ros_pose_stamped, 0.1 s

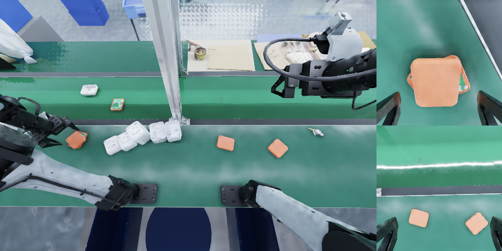R 274 -273 312, 50 1 -87, 1 -100 -1, 98. L 226 552 54, 0 0 -100, 82 -57 1, 84. Camera 52 -1 554, 42 1 -91, 2 -100 -1
right_pose: {position: {x: 0.2736, y: -0.2733, z: 0.3121}, orientation: {x: -0.966, y: -0.001, z: -0.257, w: 0.006}}
right_gripper: {position: 0.0982}
left_pose: {position: {x: 0.2259, y: 0.5524, z: 0.0544}, orientation: {x: 0.886, y: 0.463, z: 0.002, w: 0.002}}
left_gripper: {position: 0.0835}

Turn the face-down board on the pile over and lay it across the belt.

right_pose: {position: {x: 0.2736, y: -0.2733, z: 0.3122}, orientation: {x: -0.966, y: -0.001, z: -0.258, w: 0.006}}
left_pose: {position: {x: 0.2227, y: 0.5504, z: 0.0522}, orientation: {x: 0.886, y: 0.464, z: -0.006, w: 0.006}}
left_gripper: {position: 0.0843}
